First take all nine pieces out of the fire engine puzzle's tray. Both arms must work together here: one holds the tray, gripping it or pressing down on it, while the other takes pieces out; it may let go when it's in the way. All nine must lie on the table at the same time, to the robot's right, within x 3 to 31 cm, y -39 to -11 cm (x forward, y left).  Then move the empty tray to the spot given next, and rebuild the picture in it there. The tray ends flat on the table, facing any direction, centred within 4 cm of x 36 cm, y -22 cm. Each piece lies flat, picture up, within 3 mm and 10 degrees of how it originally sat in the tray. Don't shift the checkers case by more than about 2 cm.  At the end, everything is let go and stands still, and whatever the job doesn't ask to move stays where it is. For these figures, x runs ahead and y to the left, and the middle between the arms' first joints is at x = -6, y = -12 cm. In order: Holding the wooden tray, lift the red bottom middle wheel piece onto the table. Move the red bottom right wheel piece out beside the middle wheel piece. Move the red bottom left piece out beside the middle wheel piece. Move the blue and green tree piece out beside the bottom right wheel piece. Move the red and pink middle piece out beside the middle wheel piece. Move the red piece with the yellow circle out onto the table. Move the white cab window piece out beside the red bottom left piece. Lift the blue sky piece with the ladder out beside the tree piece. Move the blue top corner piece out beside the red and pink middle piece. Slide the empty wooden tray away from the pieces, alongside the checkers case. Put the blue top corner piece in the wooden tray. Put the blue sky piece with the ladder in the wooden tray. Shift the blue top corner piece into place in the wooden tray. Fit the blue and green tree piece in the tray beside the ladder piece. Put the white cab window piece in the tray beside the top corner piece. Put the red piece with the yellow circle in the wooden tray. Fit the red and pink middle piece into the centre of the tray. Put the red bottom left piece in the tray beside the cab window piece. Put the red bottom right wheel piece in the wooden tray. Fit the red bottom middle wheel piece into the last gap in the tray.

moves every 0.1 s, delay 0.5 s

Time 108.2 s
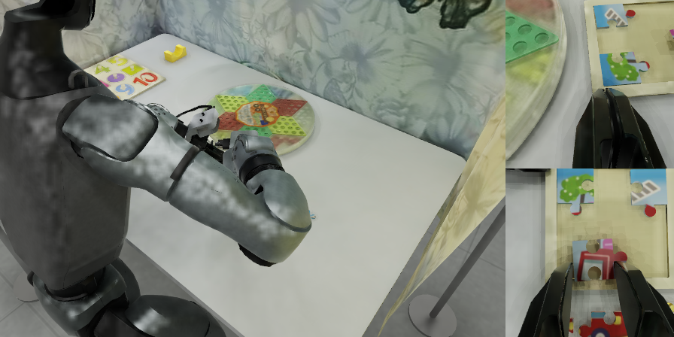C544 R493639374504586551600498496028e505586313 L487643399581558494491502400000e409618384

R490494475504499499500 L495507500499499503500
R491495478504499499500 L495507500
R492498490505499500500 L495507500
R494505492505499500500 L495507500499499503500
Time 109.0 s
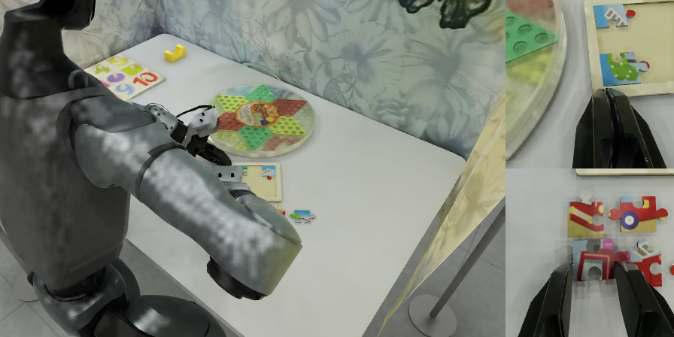C544 R488638355505585553600497495028e500573298 L487643399581558494491502400000e409618384

R498502499500499501514 L495507500499499503500
R497501500500500501510 L495507500499499503500
R497500500500500501505 L495507500499499503500
R497500500 L495507500499499503500
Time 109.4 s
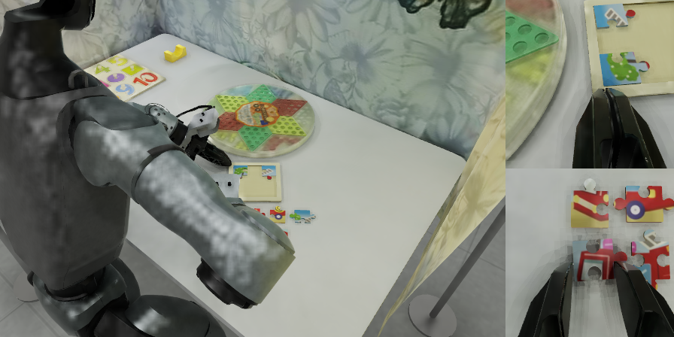C544 R487641353505584555600497495028e499573296 L487643399581558494491502400000e409618384

R496500499 L495507500499499503500
R496500499 L495507500499499503500
R496496500 L495507500
R496492500 L495507500499499503500
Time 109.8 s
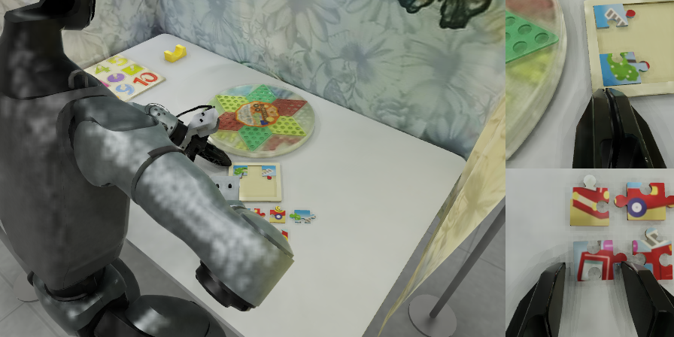C544 R487642353505584554600497496039e499574296 L487643399581558494491502400000e409618384

R500487508500500501506 L495507500499499503500
R504484516500500502506 L495507500499499503500
R509489525 L495507500499499503500
R512496529 L495507500499499503500
R511502525 L495507500499499503500
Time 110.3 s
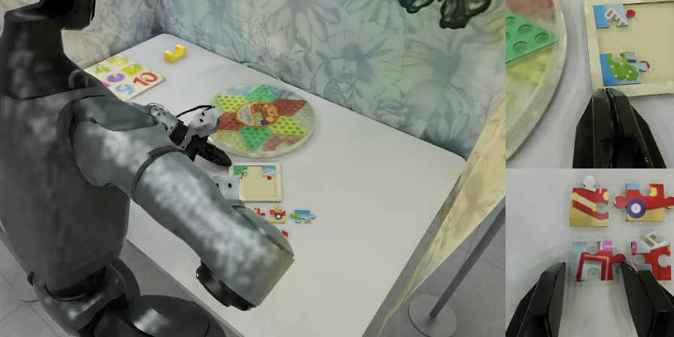C544 R487641353505584554600496497039e499574297 L487643399581558494491502400000e409618384

R513504523497500502500 L495507500499499503500
R515504526 L495507500499499503500
R513504524 L495507500499499503500
R513505523 L495507500499499503500
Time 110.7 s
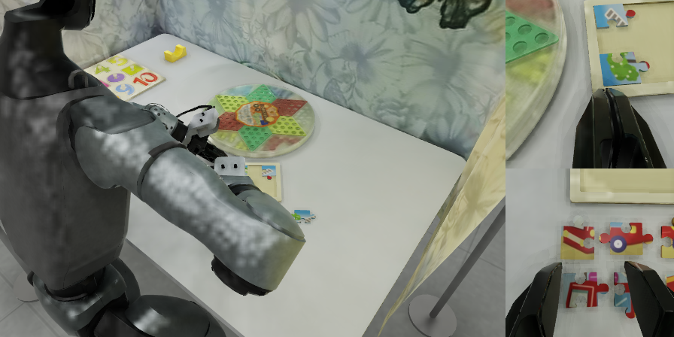C544 R491636363505582556600496497044e502575301 L487643399581558494491502400000e409618384

R515503528498500501500 L495507500499499503500
R514502526 L495507500499499503500
R514503522 L495507500499499503500
R513502520 L495507500499499503500
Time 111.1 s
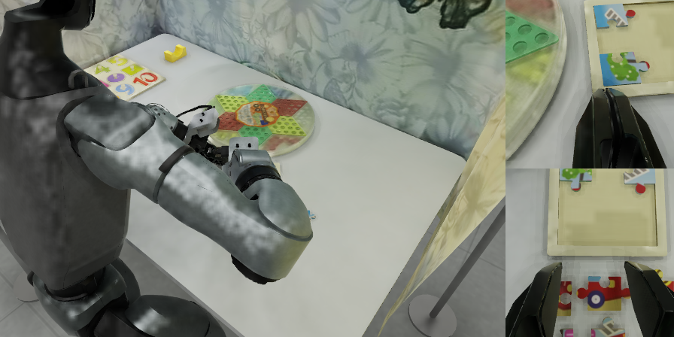C544 R496636373504583556600496498044e505582309 L487643399581558494491502400000e409618384

R513500521 L495507500499499503500
R512500518501500500500 L495507500499499503500
R510499515 L495507500499499503500
R508498511 L495507500499499503500
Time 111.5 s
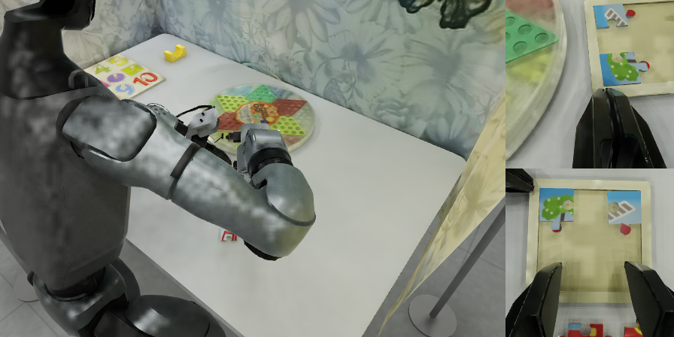C544 R500637383502584554600498498044e507586318 L487643399581558494491502400000e409618384

R506499510 L495507500499499503500
R505500511 L495507500499499503500
R505500512 L495507500499499503500
R506499512 L495507500499499503500
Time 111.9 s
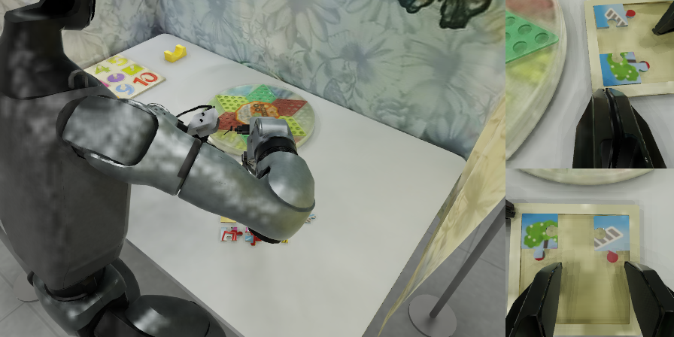C544 R503638388502585553600499498044e507587323 L487643399581558494491502400000e409618384

R506499511 L495507500499499503500
R505499511 L495507500499499503500
R504497509 L495507500499499503500
R503496507 L495507500499499503500
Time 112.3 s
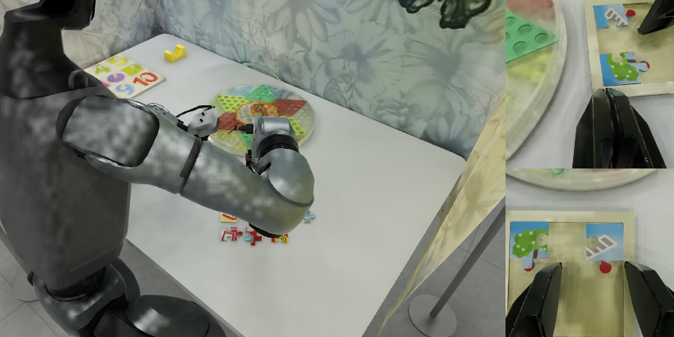C544 R504639390501585553600499498044e507588326 L487643399581558494491502400000e409618384

R502495505 L495507500499499503500
R502495505 L495507500499499503500
R502495505 L495507500499499503500
R502495505 L495507500499499503500
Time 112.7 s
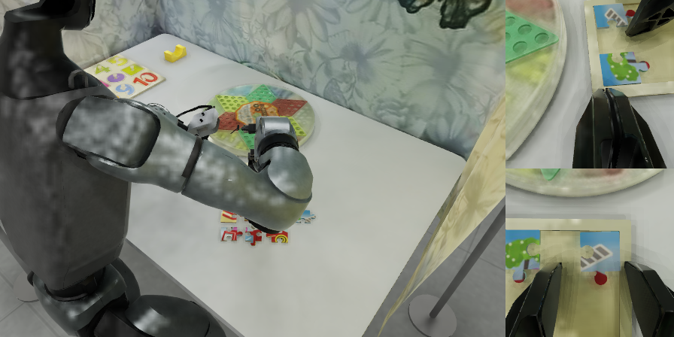C544 R506641392502585553600499498044e507588327 L487643399581558494491502400000e409618384

R502495505 L495507500499499503500
R502495505 L495507500499499503500
R502496505 L495507500499499503500
R502497504 L495507500499499503500
R501498502 L495507500499499503500
R501498502 L495507500499499503500
R500498502 L495507500499499503500
R500498502 L495507500499499503500
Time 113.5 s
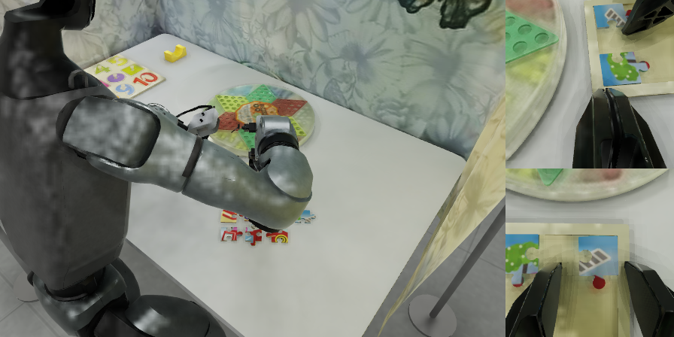C544 R506640393502584554600499499044e507588328 L487643399581558494491502400000e409618384

L495507500499499503500
L495507500499499503500
L495507500499499503500
L495507500499499503500
L495507500499499503500
L495507500499499503500
L495507500499499503500
L495507500499499503500
R500503500 L495507500499499503500
R501506499500501500500 L495507500499499503500
R500508497 L495507500499499503500
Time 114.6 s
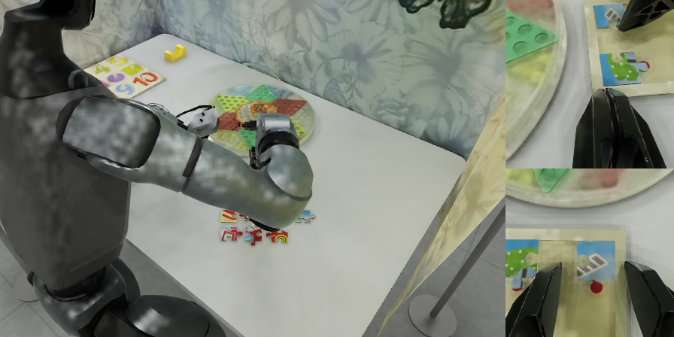C544 R506639394502584555600499499044e507588328 L487643399581558494491502400000e409618384

R500510492 L495507500499499503500
R500508493 L495507500499499503500
R500505495 L495507500499499503500
R497506495 L495507500
R495506495 L495507500499499503500
R493506495 L495507500499499503500
R492506495 L495507500499499503500
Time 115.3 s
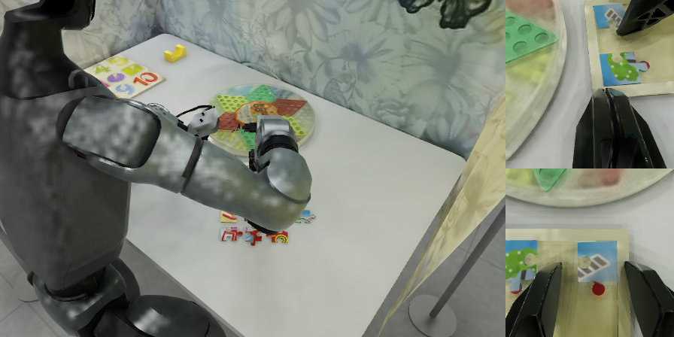C544 R506641393502583556600499497044e507589328 L487643399581558494491502400000e409618384

R491505495 L495507500499499503500
R490505495 L495507500
R492506495498500502494 L495507500499499503500
R496507495498500502494 L495507500499499503500
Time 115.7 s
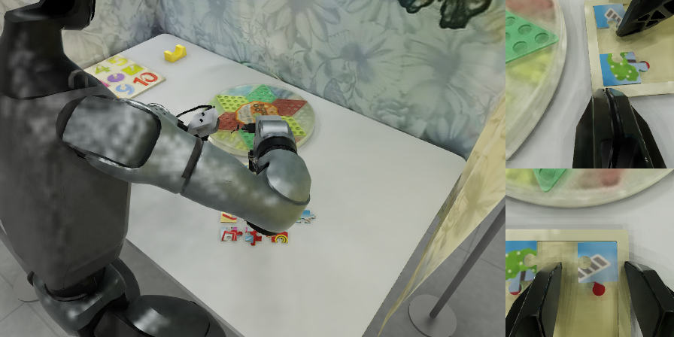C544 R506641394504583556600497497044e507589327 L487643399581558494491502400000e409618384

R497506495498500502491 L495507500499499503500
R497506495498500502494 L495507500499499503500
R498506495 L495507500499499503500
R498505496 L495507500499499503500
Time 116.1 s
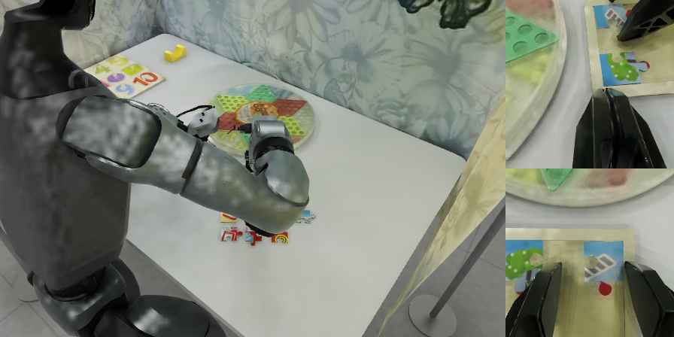C544 R504641393505583556600496497042e506590327 L487643399581558494491502400000e409618384

R498505496 L495507500499499503500
R498505496 L495507500499499503500
R498505496 L495507500499499503500
R499505496 L495507500499499503500
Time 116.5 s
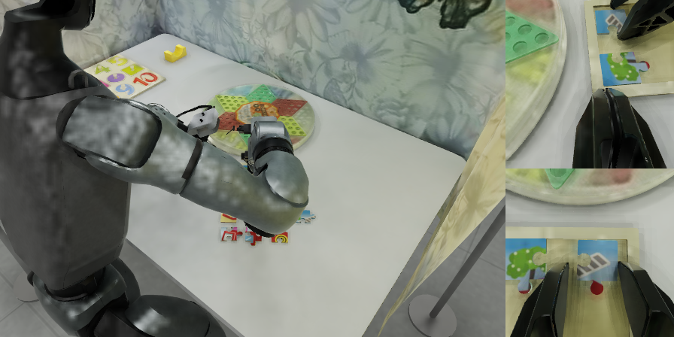C544 R504641393504583556600497498034e506590327 L487643399581558494491502400000e409618384

R498505496498500501490 L495507500499499503500
R498505496498500500490 L495507500499499503500
R498505496498500501494 L495507500499499503500
R498505496 L495507500499499503500
R497505496 L495507500499499503500
R498505496 L495507500499499503500
R498504496498500500506 L495507500499499503500
R498504496 L495507500
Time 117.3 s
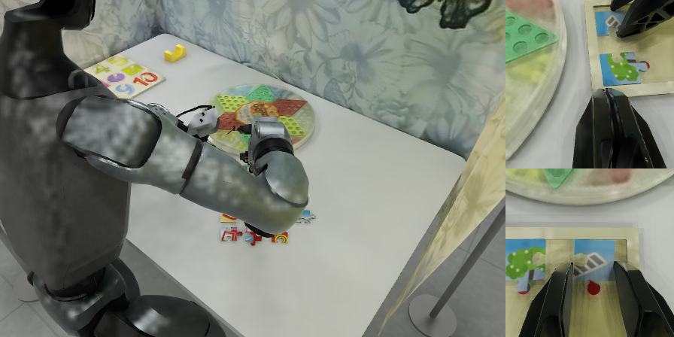C544 R504641393504583556600497497028e506590327 L487643399581558494491502400000e409618384

R497504496 L495507500499499503500
R497505496 L495507500499499503500
R497504496 L495507500499499503500
R497504496 L495507500499499503500
R497505495 L495507500499499503500
R497505496 L495507500499499503500
R497504496 L495507500499499503500
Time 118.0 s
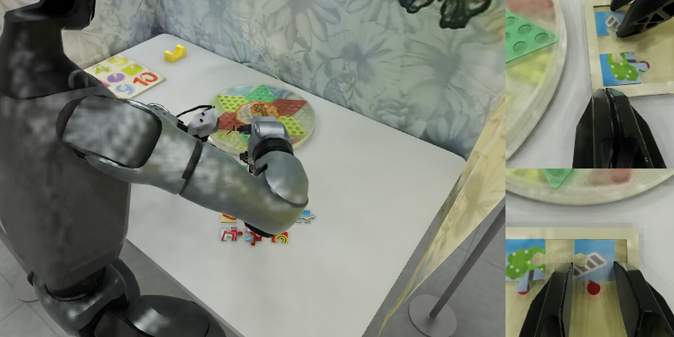C544 R504641393504583556600497497028e506590328 L487643399581558494491502400000e409618384

R497505495 L495507500499499503500
R499502497 L495507500499499503500
R501499500 L495507500
R501497500 L495507500499499503500
R500495500 L495507500499499503500
R499493499 L495507500499499503500
R500490499 L495507500499499503500
R509489494 L495507500499499503500
R515489490 L495507500499499503500
R524493483 L495507500499499503500
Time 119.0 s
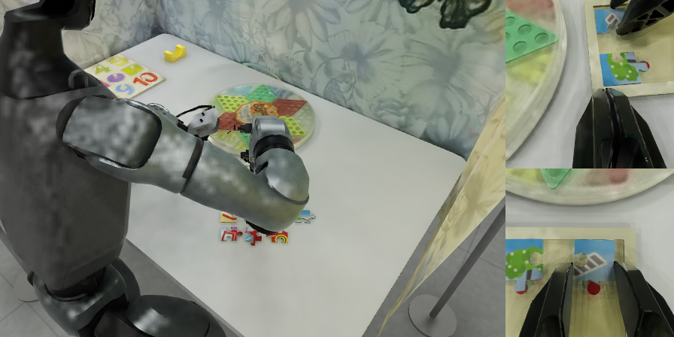C544 R504641393504584554600497497028e507589328 L487643399581558494491502400000e409618384

R529497480 L495507500499499503500
R528500482 L495507500499499503500
R529500482 L495507500499499503500
R531502478 L495507500
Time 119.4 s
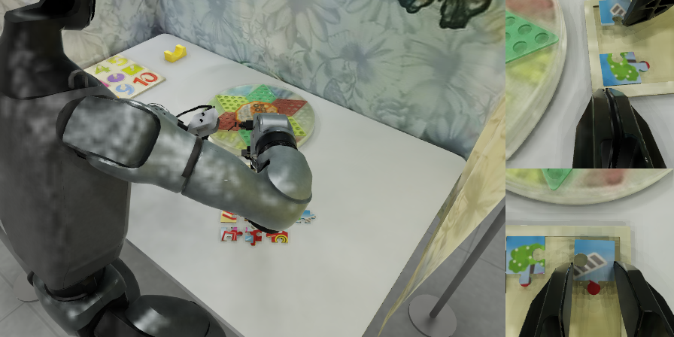C544 R507638391504584554600497497028e508587326 L487643399581558494491502400000e409618384

R529502479500501499500 L495507500499499503500
R530502479 L495507500499499503500
R532501477 L495507500499499503500
R530502478 L495507500499499503500
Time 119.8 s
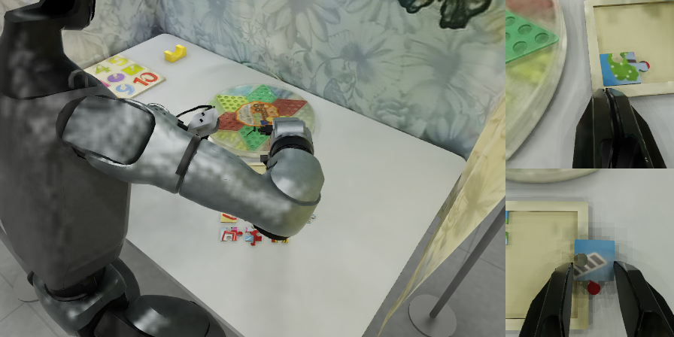C544 R515637385502584555600499497028e509583321 L487643399581558494491502400000e409618384

R524506482 L495507500499499503500
R521511484 L495507500499499503500
R515512488 L495507500499499503500
R508511492 L495507500499499503500
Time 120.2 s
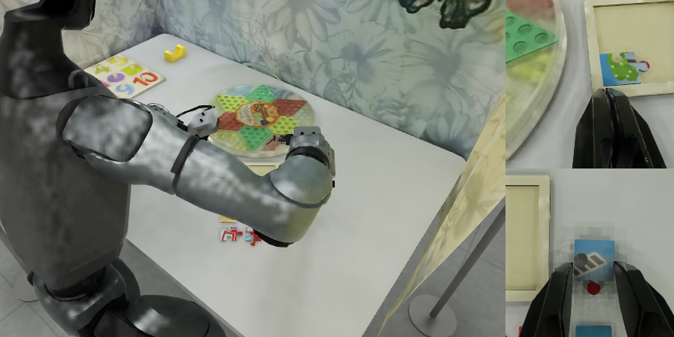C544 R525637379502583556600499497028e509581318 L487643399581558494491502400000e409618384

R504508494 L495507500499499503500
R503506494 L495507500499499503500
R502504494498501500514 L495507500
R502504495498501500511 L495507500499499503500
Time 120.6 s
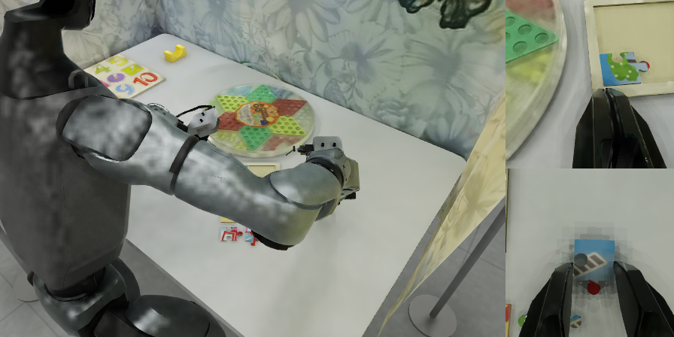C544 R532640375503583556600499497028e508581317 L487643399581558494491502400000e409618384

R502503495498501500505 L495507500
R502502495 L495507500499499503500
R503501496 L495507500499499503500
R503501496 L495507500499499503500
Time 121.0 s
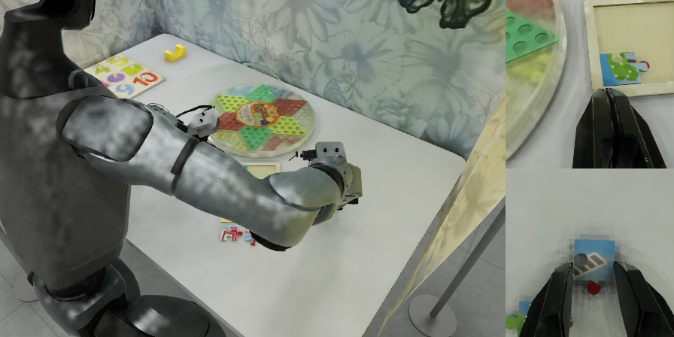C544 R532641374503583556600498497033e508582317 L487643399581558494491502400000e409618384

R503497496 L495507500499499503500
R503493496 L495507500499499503500
R494488501499501499506 L495507500499499503500
R487483506500501499506 L495507500499499503500
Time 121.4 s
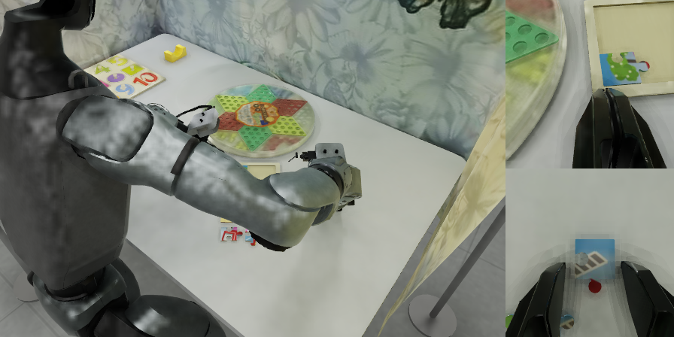C544 R532642374503583555600499496039e508582317 L487643399581558494491502400000e409618384

R476487513 L495507500499499503500
R469494515 L495507500499499503500
R472498513 L495507500499499503500
R470499514 L495507500499499503500
R469500515 L495507500499499503500
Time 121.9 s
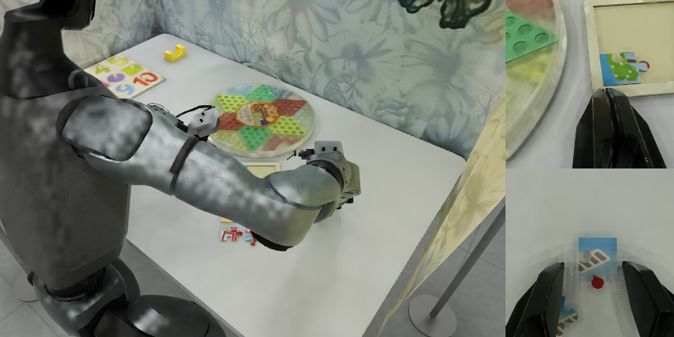C544 R529638375503584555600498497043e508581317 L487643399581558494491502400000e409618384

R472499514500499500500 L495507500499499503500
R472499514 L495507500499499503500
R469499516 L495507500
R471499513 L495507500499499503500
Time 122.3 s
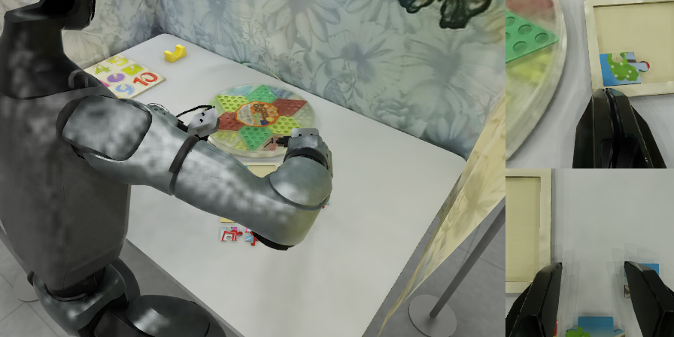C544 R519637380504584554600498497044e508581317 L487643399581558494491502400000e409618384

R475499511 L495507500499499503500
R479500510 L495507500499499503500
R479500510 L495507500499499503500
R484500507 L495507500499499503500
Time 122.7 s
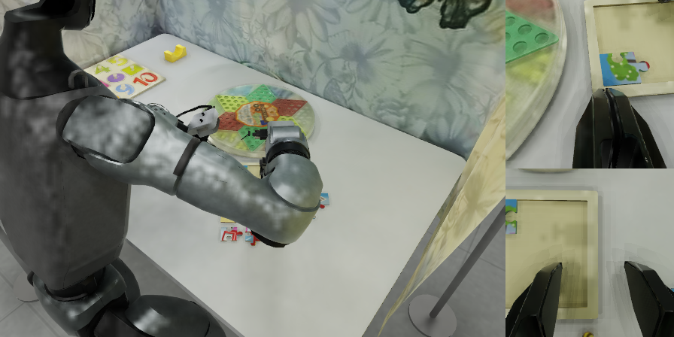C544 R508637386503584555600497498044e508585321 L487643399581558494491502400000e409618384

R486500505 L495507500499499503500
R491500502 L495507500499499503500
R493501502 L495507500499499503500
R493503502 L495507500499499503500
